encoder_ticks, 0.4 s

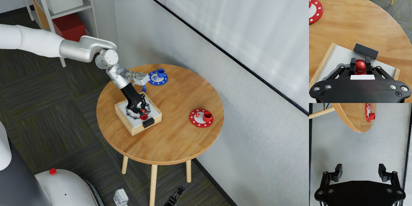R joints 69 81 -119 -90 -11 -7 -31, 453 -399 114, 85 35 -39, 38 9 92, 65. L joints -56 22 69 -65 -34 33 -31, 539 -25 91, 28 -58 -76, -91 -43 0, 15. Camera 223 -614 911, 35 56 -75, 86 -51 2
2832,2970,695,1029,1918,1963,1699,65,1414,2296,2835,1309,1664,2426,1690,15

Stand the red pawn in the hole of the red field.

2832,2970,695,1029,1918,1963,1699,66,1418,2284,2840,1336,1668,2408,1689,0
